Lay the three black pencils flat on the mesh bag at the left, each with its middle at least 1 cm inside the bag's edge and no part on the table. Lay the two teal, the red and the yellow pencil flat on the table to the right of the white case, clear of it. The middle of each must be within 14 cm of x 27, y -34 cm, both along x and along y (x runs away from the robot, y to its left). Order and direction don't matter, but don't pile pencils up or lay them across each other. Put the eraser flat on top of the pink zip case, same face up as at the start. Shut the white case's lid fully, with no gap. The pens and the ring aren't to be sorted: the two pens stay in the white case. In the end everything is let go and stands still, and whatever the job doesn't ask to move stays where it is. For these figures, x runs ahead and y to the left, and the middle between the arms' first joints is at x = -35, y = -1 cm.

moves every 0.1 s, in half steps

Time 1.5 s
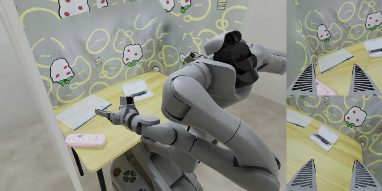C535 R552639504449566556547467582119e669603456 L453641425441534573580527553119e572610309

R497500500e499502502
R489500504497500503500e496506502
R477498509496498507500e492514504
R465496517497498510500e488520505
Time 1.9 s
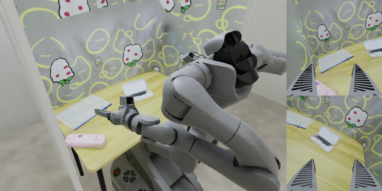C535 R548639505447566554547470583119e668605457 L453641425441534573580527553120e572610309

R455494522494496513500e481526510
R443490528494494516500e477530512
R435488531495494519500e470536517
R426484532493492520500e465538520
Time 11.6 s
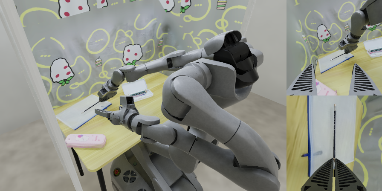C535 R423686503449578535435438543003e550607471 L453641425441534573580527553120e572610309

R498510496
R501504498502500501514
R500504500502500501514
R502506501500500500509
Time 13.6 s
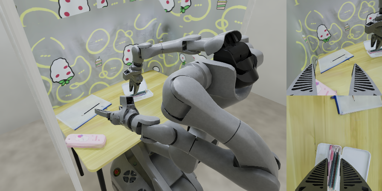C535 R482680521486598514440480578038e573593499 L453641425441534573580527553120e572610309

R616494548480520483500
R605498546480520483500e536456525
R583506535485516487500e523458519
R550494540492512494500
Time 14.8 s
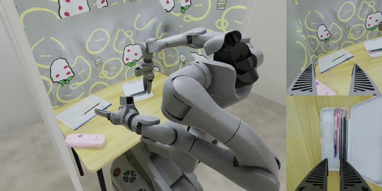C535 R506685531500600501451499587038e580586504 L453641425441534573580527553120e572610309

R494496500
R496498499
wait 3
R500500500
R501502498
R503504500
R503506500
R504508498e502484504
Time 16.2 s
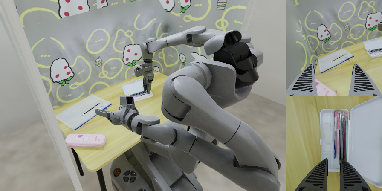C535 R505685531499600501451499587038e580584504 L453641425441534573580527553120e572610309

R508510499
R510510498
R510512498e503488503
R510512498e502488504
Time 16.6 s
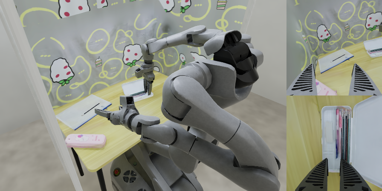C535 R506687530500600500451499587038e581583504 L453641425441534573580527553120e572610309

R500500506
R503506503
R504510501
R506512500
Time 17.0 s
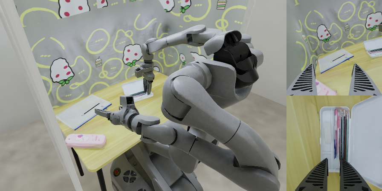C535 R506687531499600501451499587038e581583504 L453641425441534573580527553120e572610309

R507512498
R507510498
R504510498
R504508498
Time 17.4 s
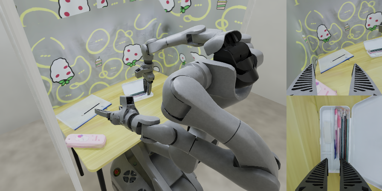C535 R506688531499600501451499587038e581583504 L453641425441534573580527553120e572610309

R506508500e499492502
R506506500
hold
R503502503500500500482
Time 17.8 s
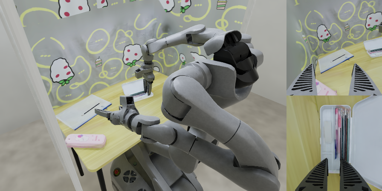C535 R506688530499600501451499587038e580582504 L453641425441534573580527553120e572610309

R503502505500500500482
R503502505500500500493
R503502503
R504492501
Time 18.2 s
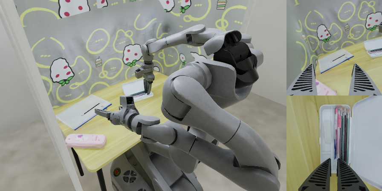C535 R506688531499600501451499587019e580582504 L453641425441534573580527553120e572610309

R504480501
R501478498
R503486500
R504496514
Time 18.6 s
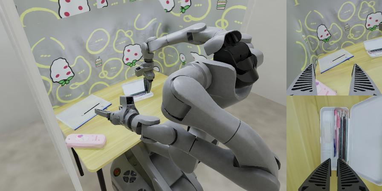C535 R506685532499600501451499587019e581580505 L453641425441534573580527553120e572610309

R505502528
R502508523500500500492
R500516506500498500492
R503514497
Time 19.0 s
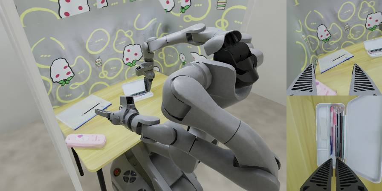C535 R507686535499600501450499587010e580581505 L453641425441534573580527553120e572610309

R501508498e494492500
Re494490500
R493494502
R496496502
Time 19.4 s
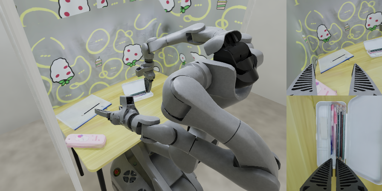C535 R507687535499600501450499587010e580580505 L453641425441534573580527553120e572610309

hold
hold
hold
hold
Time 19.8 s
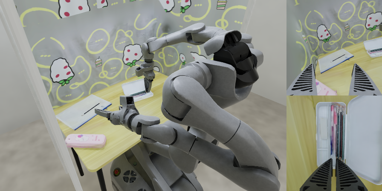C535 R507687535499600501450499587010e580580505 L453641425441534573580527553120e572610309

hold
R500492500
R500486500
R501486483498502499523
R501488467498502499523
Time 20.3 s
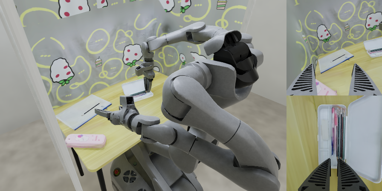C535 R507685533500600501450499587026e580579505 L453641425441534573580527553120e572610309

R499494476500500500513
R498496493
R498502499
R498506499
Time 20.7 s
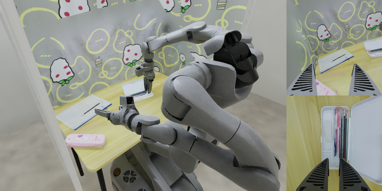C535 R507685531500600501450499587033e581578505 L453641425441534573580527553120e572610309

R498512499
R498516499
R497514497
R495510496
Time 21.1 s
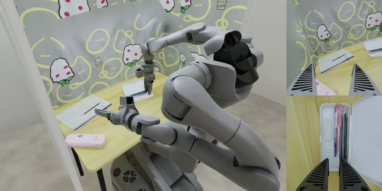C535 R507688531500600501450499587033e581580505 L453641425441534573580527553120e572610309

R495506496e491498498
R497504497
R499502502
R499504502
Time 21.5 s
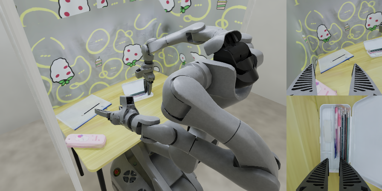C535 R506688531499600501450499587033e580579505 L453641425441534573580527553120e572610309

R500504500
R501504498
R503504497
R503504497
R504504498498500499487
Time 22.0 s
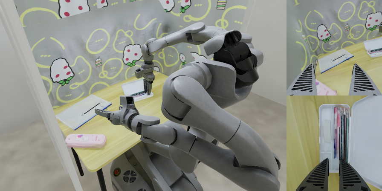C535 R506688531499600501450499587029e580579505 L453641425441534573580527553120e572610309

R506504500498500499487
R504502498498500499495
hold
R504490498
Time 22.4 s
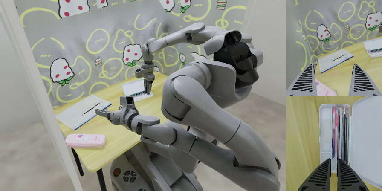C535 R507689531499600500450499587020e580579505 L453641425441534573580527553120e572610309

R504478498
R502476501
R499482504
R502492520
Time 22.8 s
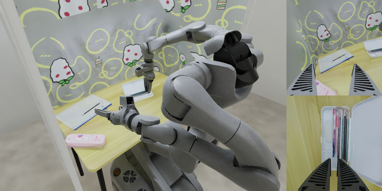C535 R507686531500600500450500587020e580578505 L453641425441534573580527553120e572610309

R503498534
R501504527503500500492
R499512507503500500492
R499510502
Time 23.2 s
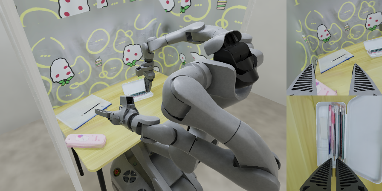C535 R507687535500600501450499587011e580579505 L453641425441534573580527553120e572610309

hold
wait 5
R498500499499502502500
R497504497499504502500
R498506496
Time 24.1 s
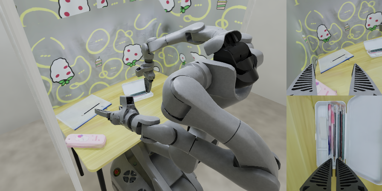C535 R507688535500600501451499587011e580579505 L453641425441534573580527553120e572610309

R500508497
R498506499
R498506499
R496504499
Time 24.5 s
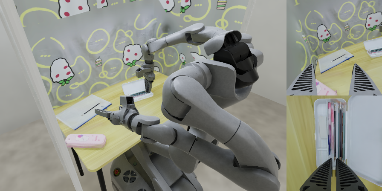C535 R508689535500600501452499588011e580580504 L453641425441534573580527553120e572610309

R496502499
R496502499
R497502497
R497502497
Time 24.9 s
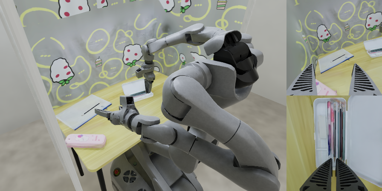C535 R508690535500600501452499588011e579581504 L453641425441534573580527553120e572610309

R497500497
R497500500499500502495
R497500500499500502495
R499500502498500499495
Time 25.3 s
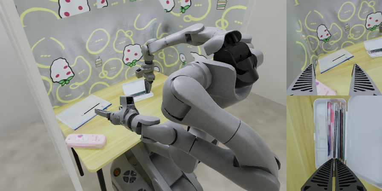C535 R507690535500600501452499588004e579581504 L453641425441534573580527553120e572610309

hold
hold
hold
R504502501500500500507
R504502501
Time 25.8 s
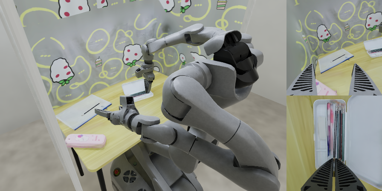C535 R507690535500600500452500588003e579581504 L453641425441534573580527553119e572610309

hold
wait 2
R503488503
R503476503
R491456498502500501500
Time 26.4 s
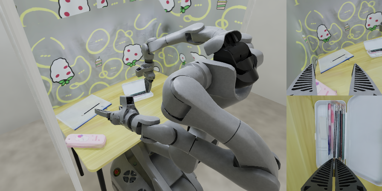C535 R507687535500600500451499587003e579579504 L453641425441534573580527553119e572610309

R480442493503498503500
R434458473509490511500
R394478455517484517500
R377492438519480518500
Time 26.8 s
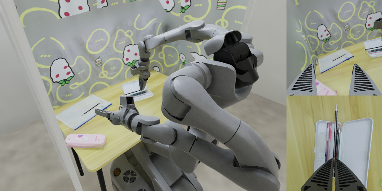C535 R493681530491599510445487583003e576577503 L453641425441534573580527553119e572610309

R378500434519478518500
R376502433519478518500
R375502434520478517500
R374500433520478517500
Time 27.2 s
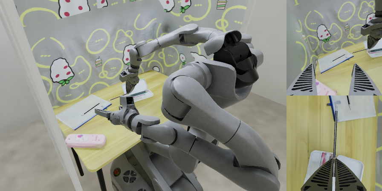C535 R467681518476595522436468570003e566581498 L453641425441534573580527553119e572610309

R374498433520478520500
R374498436520478520500e446542452
R375500434519480518500
R387508436516482516500
